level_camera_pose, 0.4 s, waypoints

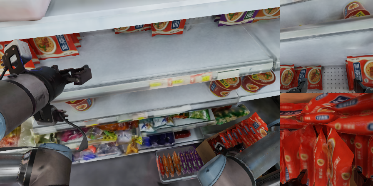R 564 1073 265, 45 73 52, -74 63 -23, 88. L -214 339 315, 5 54 84, -100 1 6, 87. Camera 511, -3 84 55, 100 4 0
R641768316545573552426563477088 L447585329505554584400501506087

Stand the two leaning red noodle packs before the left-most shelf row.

R643771317545573552425562477088
